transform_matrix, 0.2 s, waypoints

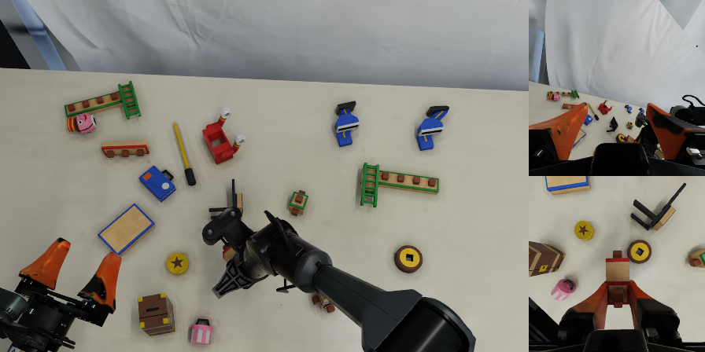R 266 4 76, 14 21 -97, 70 -71 -5, 31. L 210 223 282, 95 -32 4, -31 -86 40, 100. Camera -17 -42 989, 46 2 -89, 4 -100 0
right matrix: 0.697 0.703 0.140 0.266 0.673 -0.709 0.210 0.004 0.247 -0.052 -0.968 0.076; gripper: 0.031
left matrix: 0.093 -0.307 0.947 0.210 0.393 -0.863 -0.319 0.223 0.915 0.402 0.040 0.282; gripper: 0.100

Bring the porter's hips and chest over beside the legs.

right matrix: 0.589 0.805 0.075 0.257 0.756 -0.581 0.302 -0.028 0.286 -0.121 -0.950 0.100; gripper: 0.000
left matrix: 0.250 -0.376 0.892 0.220 0.487 -0.748 -0.451 0.186 0.837 0.548 -0.004 0.284
